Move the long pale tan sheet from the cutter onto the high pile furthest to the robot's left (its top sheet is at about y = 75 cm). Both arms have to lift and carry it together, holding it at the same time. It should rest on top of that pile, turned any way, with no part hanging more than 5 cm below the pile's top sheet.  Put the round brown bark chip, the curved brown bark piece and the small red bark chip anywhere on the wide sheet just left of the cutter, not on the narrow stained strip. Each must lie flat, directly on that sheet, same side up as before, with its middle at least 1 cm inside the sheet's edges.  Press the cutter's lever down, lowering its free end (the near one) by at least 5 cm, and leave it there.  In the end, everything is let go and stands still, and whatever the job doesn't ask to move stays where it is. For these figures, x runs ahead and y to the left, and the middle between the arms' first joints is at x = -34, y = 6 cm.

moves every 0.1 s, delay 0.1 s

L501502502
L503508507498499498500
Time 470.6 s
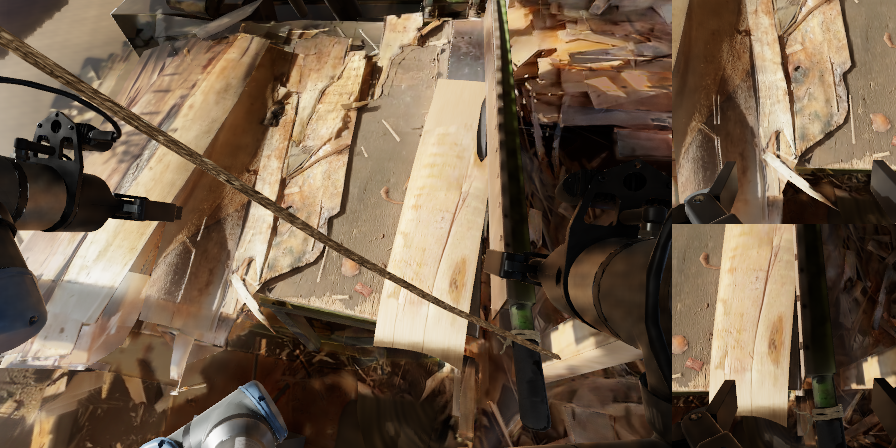C558 R557604295513587547597499475087 L417602327511587547598499480088

L506517516495498496500
L511528524492496495500
L518537531490495494500
L527548535488494494500
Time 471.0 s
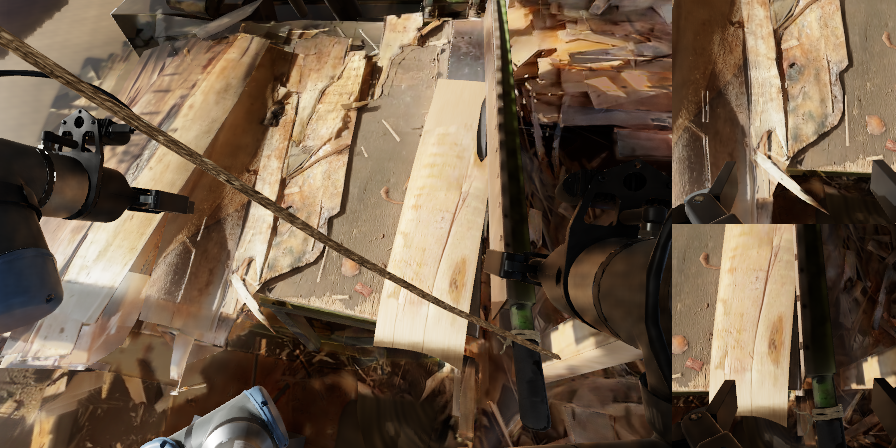C558 R557604295513587547597499475087 L420609333513590542598493483088

L536558538486493494500
L546567536485492496500
L555575532484492498500
L564581526484492500500
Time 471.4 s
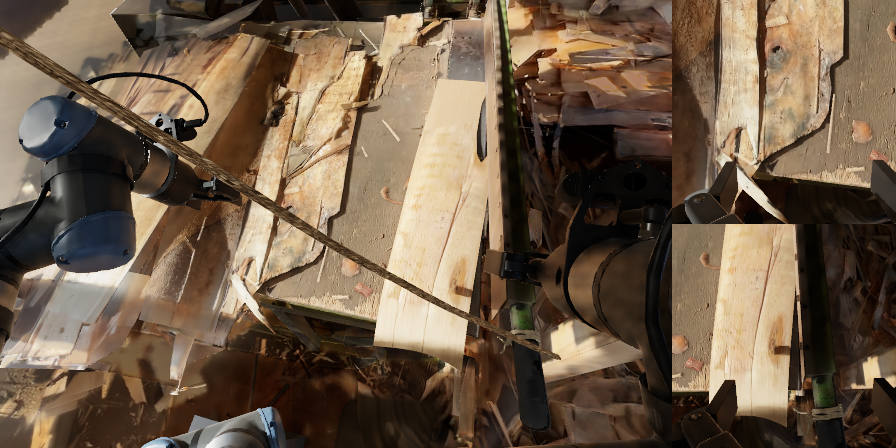C558 R557604295513587547597499475087 L435633347516595526599484496088

L570586518485492502500
L573588508487491504500
L572588497488491505500
L569585488490492506500
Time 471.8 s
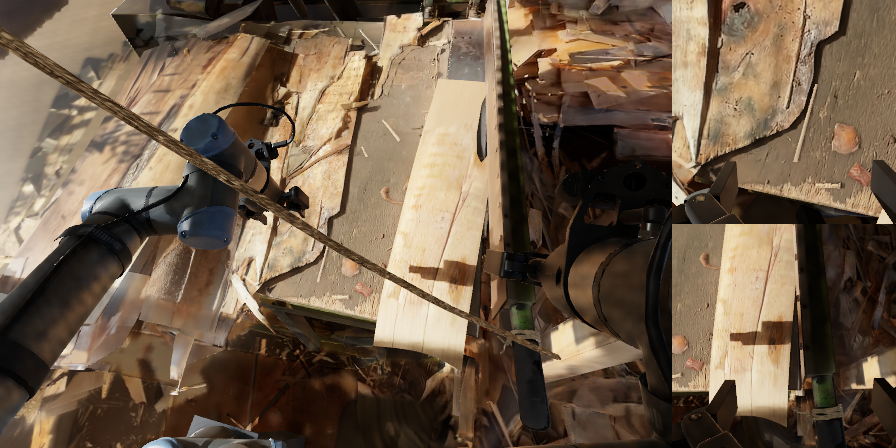C558 R557604295513587547597499475087 L458661352512599512599487507088

L563579482491493507500
L555570478493494507500
L544558478495495506500
L532543482497497505500
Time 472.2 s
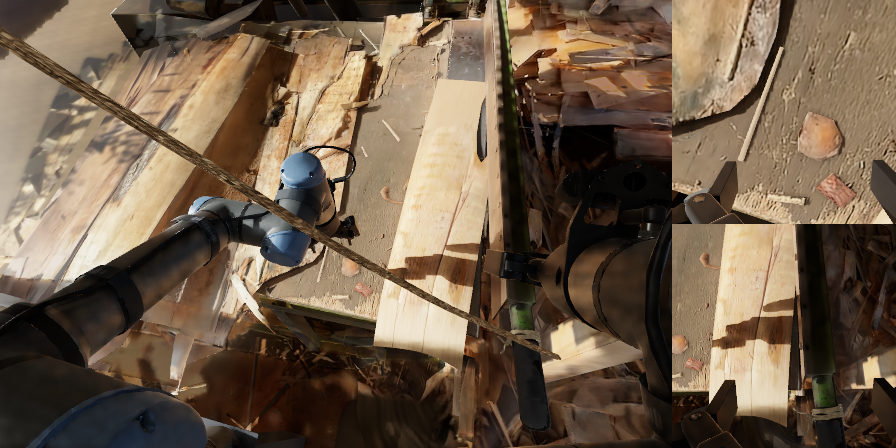C558 R557604295513587547597499475087 L480688346503600502599496517088

L519528488498498503500
L508512494
L502503499
hold
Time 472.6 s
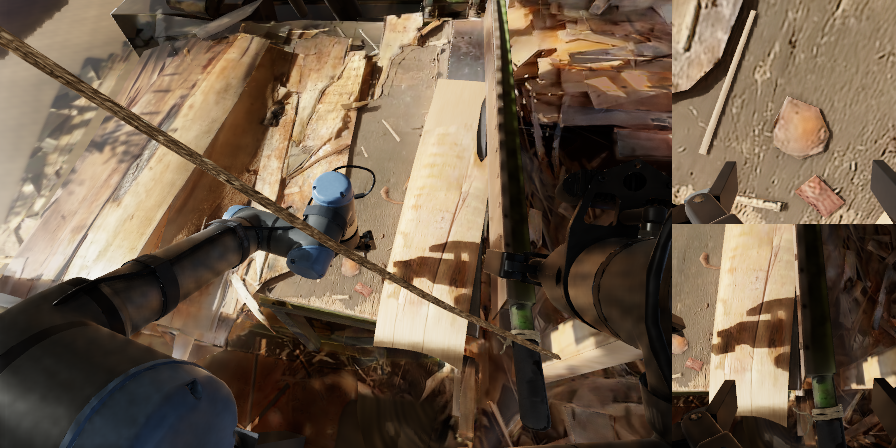C558 R557604295513587547597499475087 L487697343500600499598500519088

hold
hold
R500500500500500500460 L501506501
R500500500500500500460 L501511502500501500500
R500500500500500500460 L501515502
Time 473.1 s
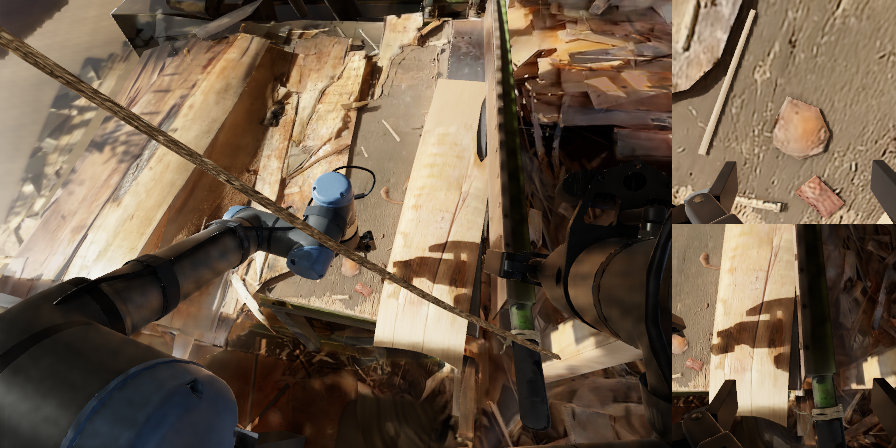C558 R557604295513587547597499475070 L487699343500600499598500519088

R500500500500500500474 L501510501
R500500500500500500490 L501509501500501500493
L501509501500501500493
L500511501500501500494
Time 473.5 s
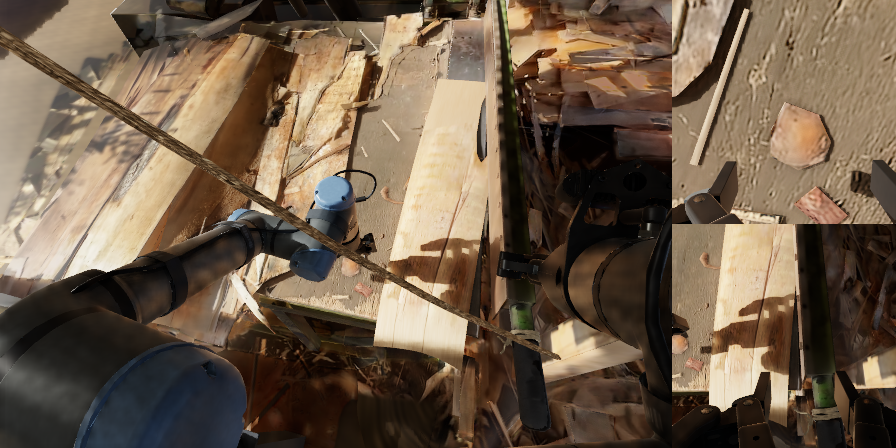C558 R557604295513587547597499475045 L487702343500600499598500518084

L500510501
L500508501
L500508501
L500507501500501500500
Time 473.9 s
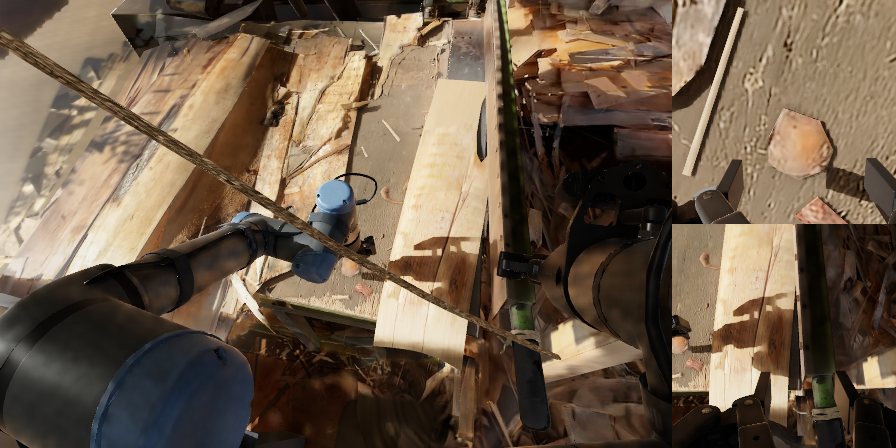C558 R557604295513587547597499475045 L487705344500600500598500518081

L500507501
L500506501
L500506501
L500506501
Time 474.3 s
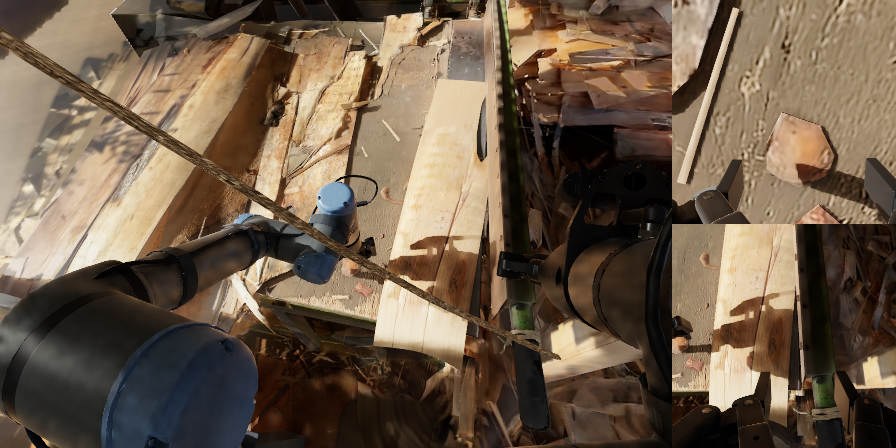C558 R557604295513587547597499475045 L487707344500600500599500517081

L500505501
L500505501
L500504501500501500500
L500503500
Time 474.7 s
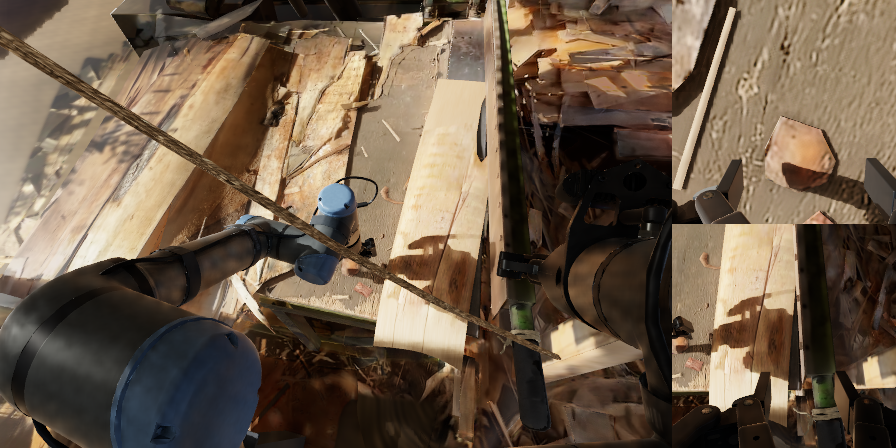C558 R557604295513587547597499475045 L488709345500600500599500517081

L500503500
L500503500
L500504500
L500503500
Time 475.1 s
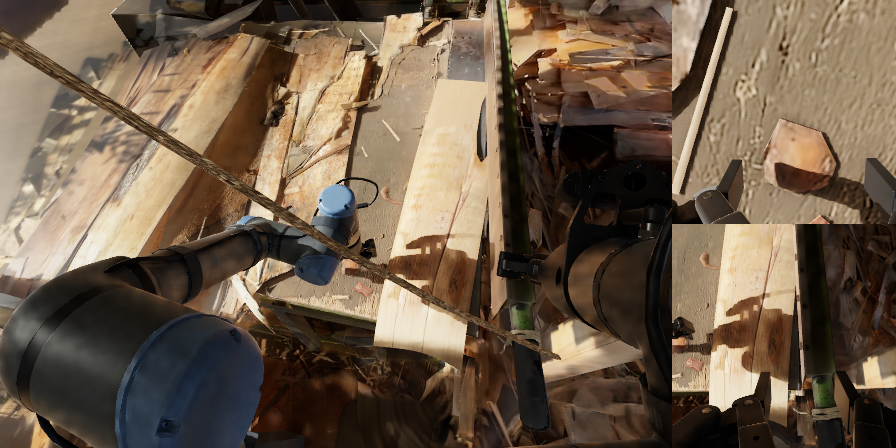C558 R557604295513587547597499475045 L488710345500600500599500516081

L500504500
L500503500
L500504500
L500503499
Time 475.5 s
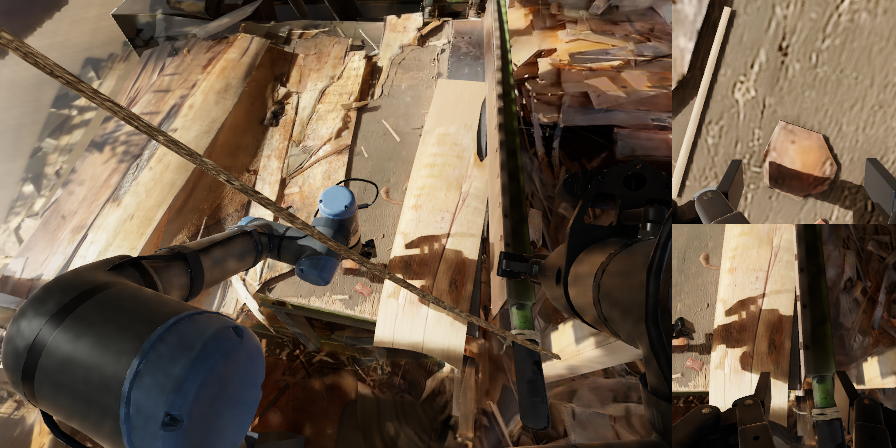C558 R557604295513587547597499475045 L488711345500600500599500516081

L500504499
L500504499
L500503500
hold
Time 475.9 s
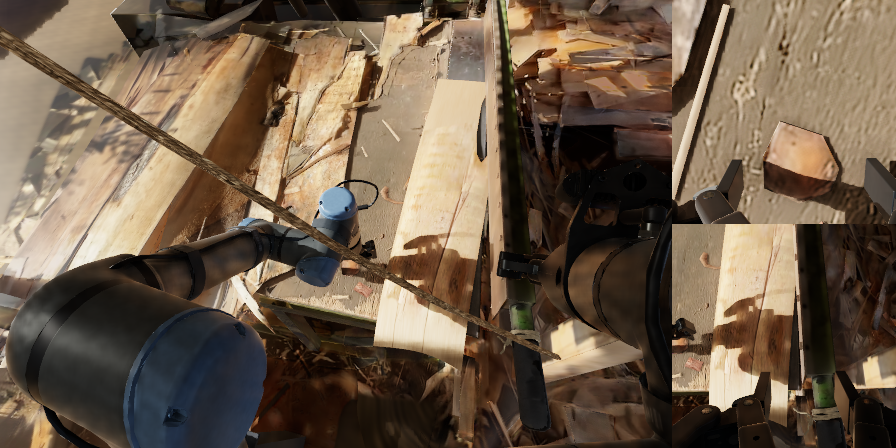C558 R557604295513587547597499475045 L488712345500600500599500516081

hold
hold
hold
L500500500500500500460
L500500500500500500460
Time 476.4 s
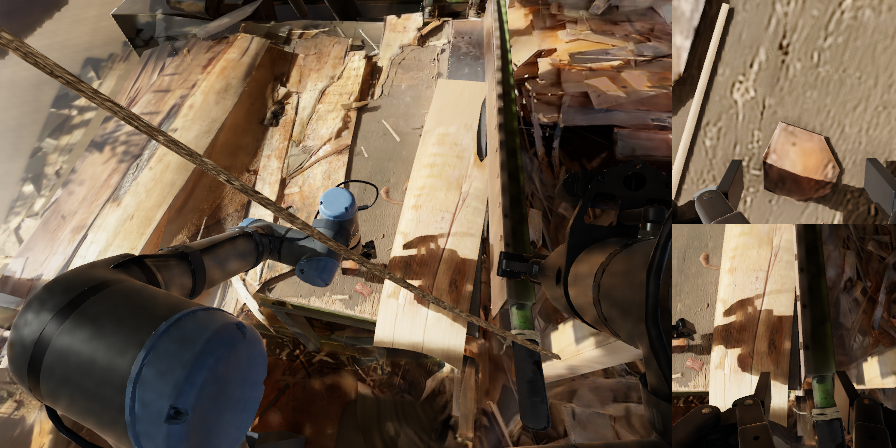C558 R557604295513587547597499475045 L487712345500600500599500516081

L500500500500500500460
L500500500500500500460
L500500500500500500460
L500500500500500500460
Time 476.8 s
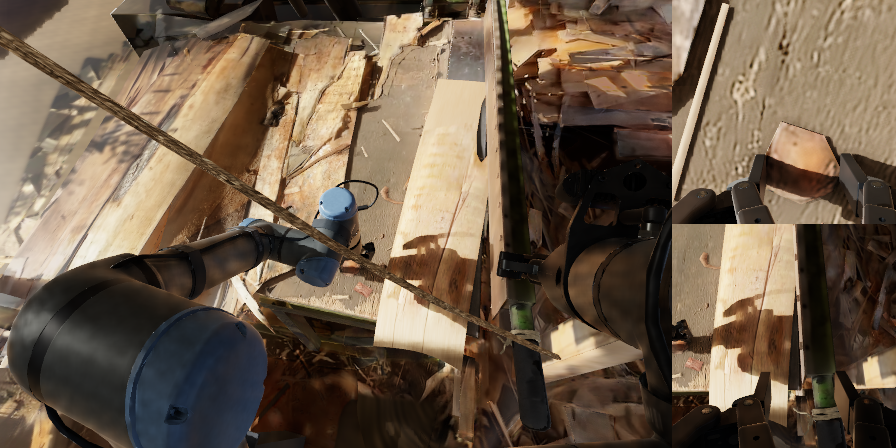C558 R557604295513587547597499475045 L488712345500600500599500516052

L500500500500500500460
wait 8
L500494500
L500488500
L500483500
L500481501
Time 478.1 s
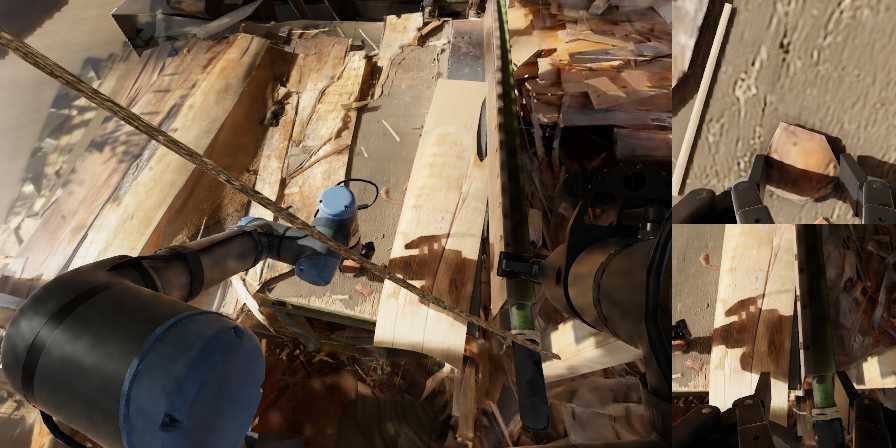C558 R557604295513587547597499475045 L487709344500600499599500516052

L500481501
L500482501
L500488501
L500494501
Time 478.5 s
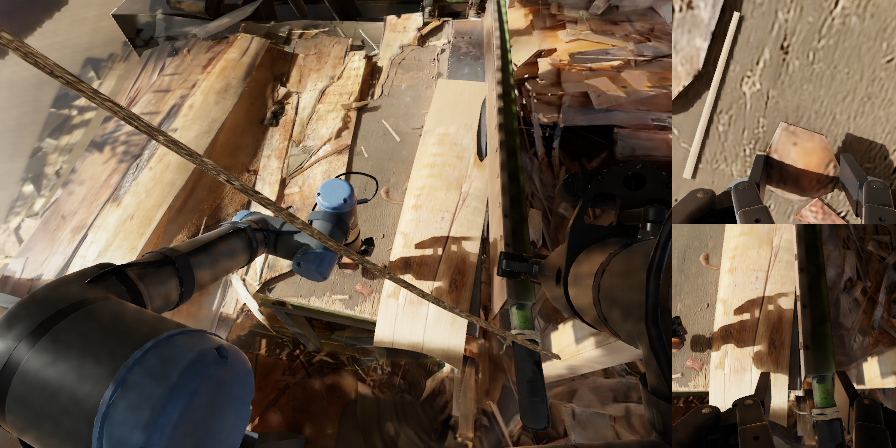C558 R557604295513587547597499475045 L487704344500600499599500516052

L500498501
L500498501
L500498501
hold
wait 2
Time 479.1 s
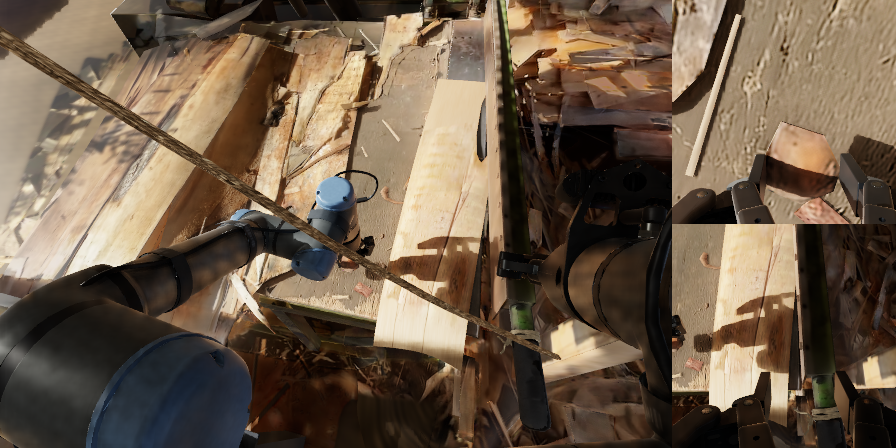C558 R557604295513587547597499475045 L487703344500600500599500516052

hold
L489500507
L459500522
L423500538
L398501542
L399501535
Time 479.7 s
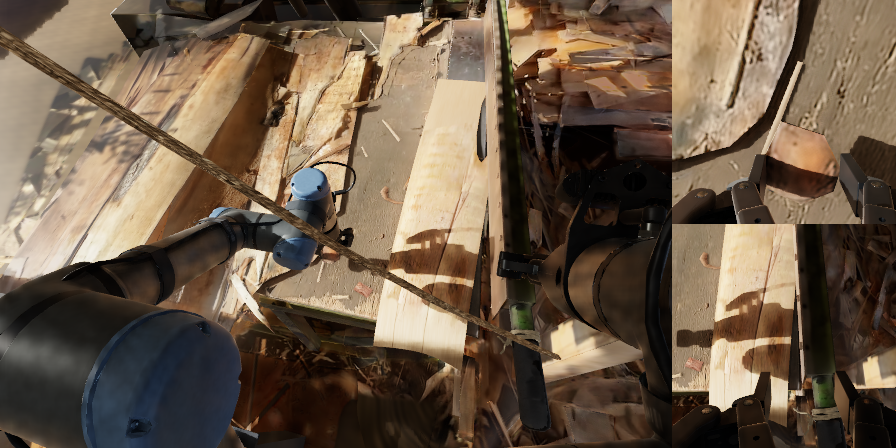C558 R557604295513587547597499475045 L470703353500600500599500516052

L426501521
L464500508
L491500501
hold
